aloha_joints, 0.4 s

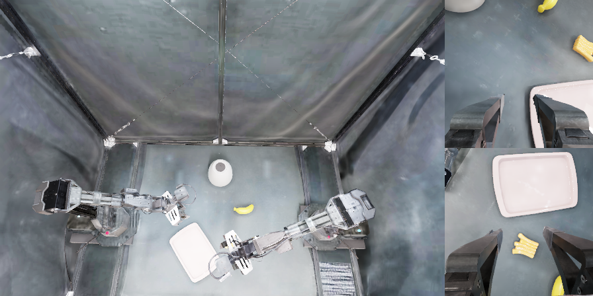R joints 21 3 14 -9 44 -7, -138 -28 169, -7 48 -87, 86 47 19, 48. L joints 9 -16 57 -1 15 -24, 39 150 86, 5 -55 -83, -85 -46 25, 37. Camera -217 0 1250, 45 -1 -89, 2 -100 2
[0.153, -0.282, 0.993, -0.020, 0.262, -0.414, 0.58, 0.363, 0.053, 0.249, -0.155, 0.760, -0.117, 0.76]

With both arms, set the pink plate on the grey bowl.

[0.042, -0.209, 0.875, -0.192, 0.634, -0.527, 0.66, 0.467, 0.516, -0.242, -0.228, 1.124, -0.139, 0.63]
